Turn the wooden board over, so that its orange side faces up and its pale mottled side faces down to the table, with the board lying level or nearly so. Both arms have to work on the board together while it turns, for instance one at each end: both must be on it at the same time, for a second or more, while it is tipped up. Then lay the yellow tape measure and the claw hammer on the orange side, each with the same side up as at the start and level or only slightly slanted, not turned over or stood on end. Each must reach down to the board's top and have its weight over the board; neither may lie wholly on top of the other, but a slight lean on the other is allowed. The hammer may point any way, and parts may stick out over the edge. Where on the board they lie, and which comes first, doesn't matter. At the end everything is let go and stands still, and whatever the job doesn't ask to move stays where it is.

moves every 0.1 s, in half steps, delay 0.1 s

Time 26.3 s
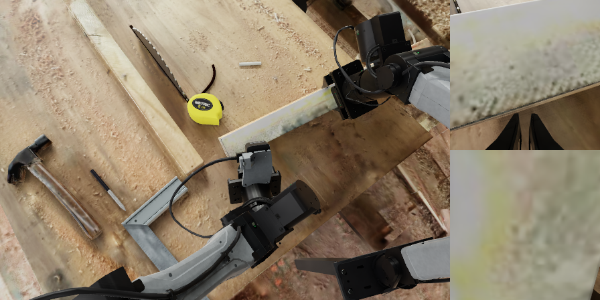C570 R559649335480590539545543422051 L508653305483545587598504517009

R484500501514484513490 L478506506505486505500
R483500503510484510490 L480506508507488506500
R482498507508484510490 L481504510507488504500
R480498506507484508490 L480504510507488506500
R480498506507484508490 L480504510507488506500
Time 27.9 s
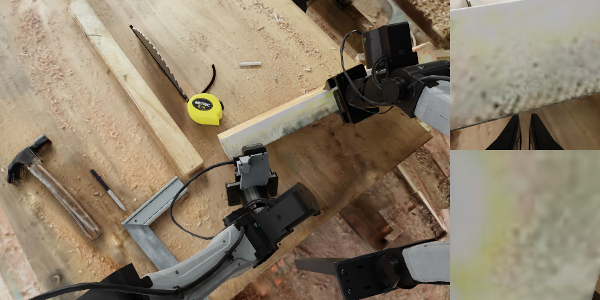C570 R559649334477588543543548423051 L505654305476543587597507523009

R483498505505484503490 L504496503
R483498503505484503490 L504496503
R483498503504484503490 L504496503
R485498503504484503490 L504496501
R485498503504484503490 L504496501
R485498503504484503490 L504496501
R485498503504484503490 L506496501
R487496503504484501490 L504496499
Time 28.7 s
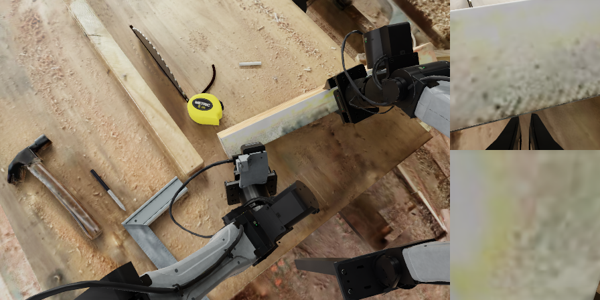C570 R559649334476587543542549424051 L505654305476543587597506523009

R487496503504486501490 L506496499
R487496503504486501490 L504498499
R492496500506488501490 L507496477
R495496495509490504490 L510494453
R500496490511492504490 L514490425
R503494486511494504490 L522486404503504495500
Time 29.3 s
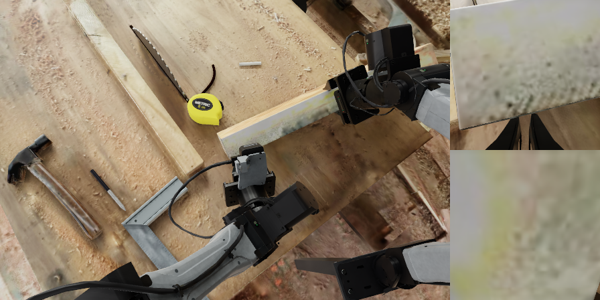C570 R559649334474585545541552425051 L504654300473543586596510525009

R507492485511496504490 L526482393504504491500
R505492487509496504490 L515488417502502490500
R506492483511498504490 L499480424502502488500
R511494478517500508490 L488466422502502490500
R511494476515500507490 L485462425502502492500
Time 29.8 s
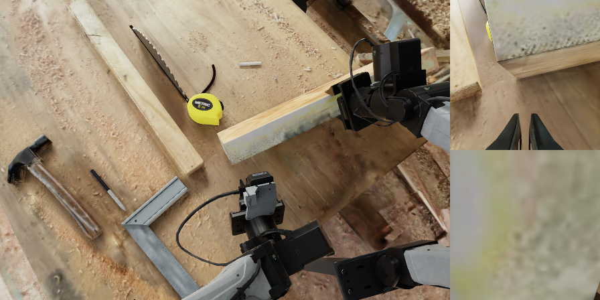C570 R560650332471581552539559430051 L506650288474542587596510525009

R514494474517500508490 L478456440502502490500
R514496472518500510490 L462454455499502494500
R514496470522500511490 L451448461
R514496472526500514490 L443462468493500494500
R514494474530500514490 L434484474489498496500
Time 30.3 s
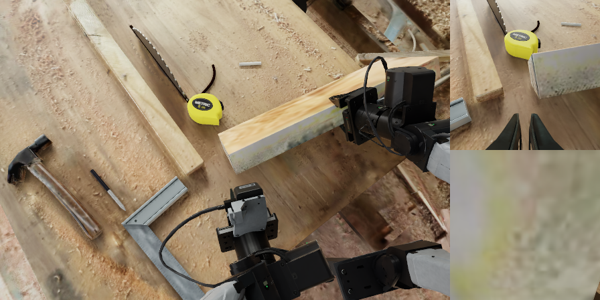C570 R562652328465569563534572440051 L500636282475541588597503526009

R512490480530500514490 L428510481484496497500
R510486484530498514490 L428526483480496496500
R506482491524498511536 L430532483477498495507
R505476497519498508536 L432534482475498495507
R502472502513500505528 L432534482475498495507
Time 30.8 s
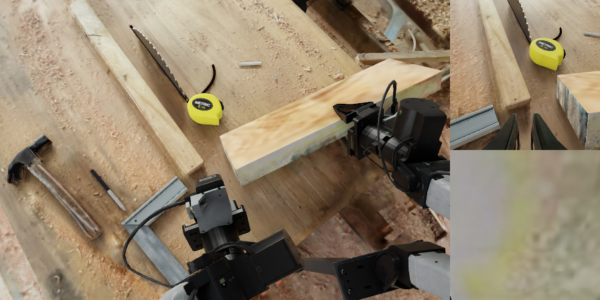C570 R565657323460558571529582450086 L483633283470547583594498535017

R499456514517500506500 L435538480474500497500
R496448522523498507500 L435540480474500497505
R496452522523498507500 L437540481472502496500
R496456522521498506500 L439538481472502496505
R497460522517498506500 L441538480472504496500
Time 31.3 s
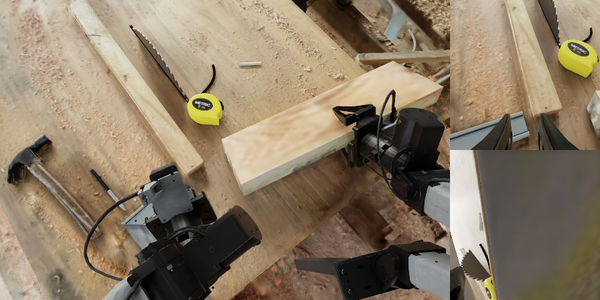C570 R565658322460556572528583452086 L468634285466555576590496544024

R498466520517498506500 L443540480472504496505
R498468518517498506500 L443542478473504494500
R501468516518500504500 L445542480473504494506
R501468515516500503500 L447540479471506494500
R505470505514500503500 L449540479471506494505
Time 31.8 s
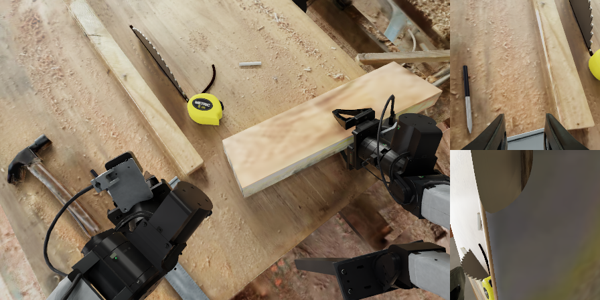C570 R565661321459554573528584453086 L454634286463562569586495551032

R511474498512500502500 L449542479471506492500
R514474491512500502500 L451542480471506492505
R515466489514500503500 L455542478471508492500
R515460487516500503500 L457542479471508490505
R518466481512500502500 L459538481474508488500
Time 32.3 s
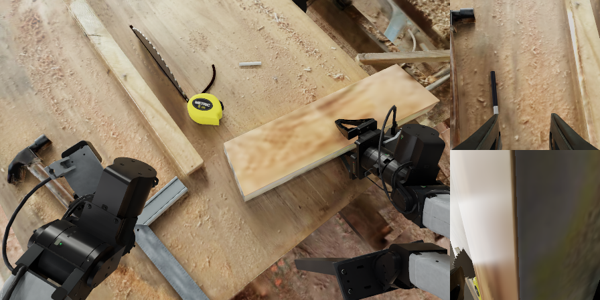C570 R568664315460556572528583451087 L438636287460570559581496559039

R520468472508502502500 L462536484474508486505
R524472462506502501500 L466532487474510486500
R524464454491502496512 L469526492477510485505
R523454450475502493512 L472518498481510484500
R514436480489500492506 L492518498484512487500
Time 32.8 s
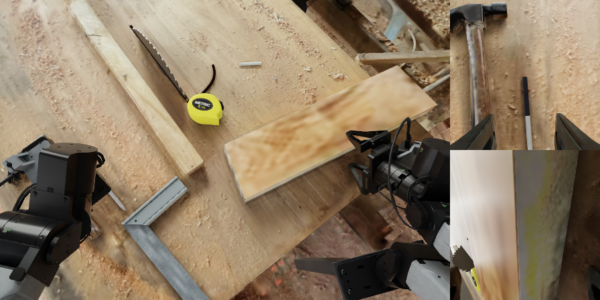C570 R573660304461565565530576443097 L422637286460578548576498565046

R501410516507494487500 L492524498482512486500
R487424514501486484500 L485526501480510486500
R468442518502476480500 L471526504481506484507
R455454529511468476500 L472528506481506482507
R450474526511466476500 L476538505481508482507
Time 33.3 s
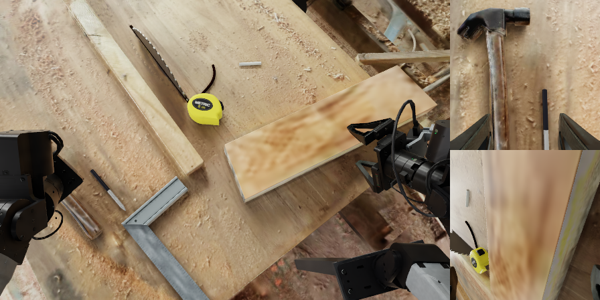C570 R567649306456566561545575451097 L412638286461583540572500570052

R449474530515466475500 L480548506481508482500
R448468532517464475500 L483556505481508482505
R446464536519462475500 L482556508484506480500
R446466536517462477500 L481556510486506481505
R444468535519462477500 L481554514488504481500
